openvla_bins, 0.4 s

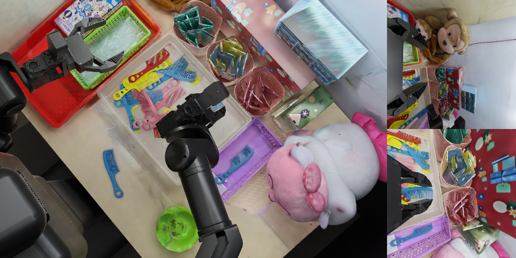R 66 -74 1159, 45 -25 86, 57 82 -7, 37. L -196 -249 1059, 82 -47 32, 51 85 -8, 94. Camera 1262, 0 -8 -100

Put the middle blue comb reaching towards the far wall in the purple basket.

136 152 126 125 124 118 71 128 128 128 128 128 128 255
